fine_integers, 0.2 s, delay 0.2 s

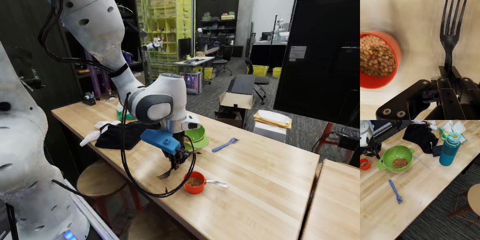R 369 -123 31, -1 0 -100, 0 100 0, 11. Camera -27 -459 497, 70 54 -46, 60 -80 -2
36894,-12276,3104,72,-31348,50,1115

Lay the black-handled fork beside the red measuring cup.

37719,-12445,1714,-48,-31379,75,39
